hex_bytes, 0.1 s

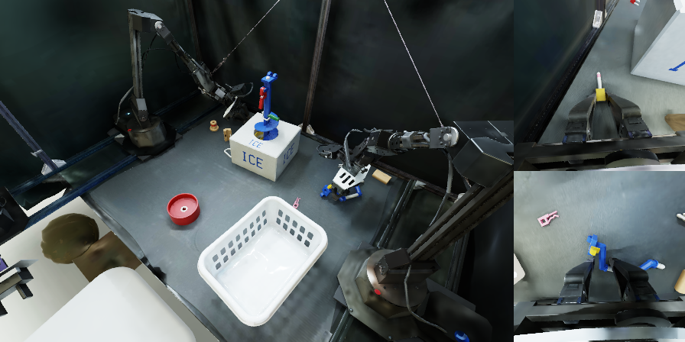R 259 628 483, -20 98 6, 73 10 68, 27. L -34 642 900, 77 61 -20, -25 -1 -97, 17. Camera 654, 0 73 68, 100 0 0

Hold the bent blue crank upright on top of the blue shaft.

804800801800800800893800800800800800800FFF
